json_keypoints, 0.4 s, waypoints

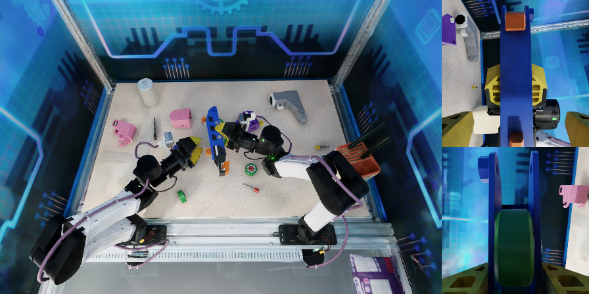R 304 12 238, 35 93 8, 9 5 -99, 33. L 245 77 239, 64 -77 3, -10 -4 99, 71. Camera -164 -8 951, 49 1 -87, 0 -100 -2
{"right": {"points": [262.1, -100.3, 228.5, 301.4, 10.4, 264.3, 305.9, 13.2, 212.1]}, "left": {"points": [168.9, 169.0, 235.7, 240.9, 74.7, 284.7, 249.8, 78.4, 194.1]}}

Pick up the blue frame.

{"right": {"points": [262.0, -100.3, 228.4, 302.0, 10.8, 257.3, 305.3, 12.9, 218.2]}, "left": {"points": [205.2, 129.1, 234.6, 277.9, 34.7, 282.3, 285.5, 38.6, 191.9]}}
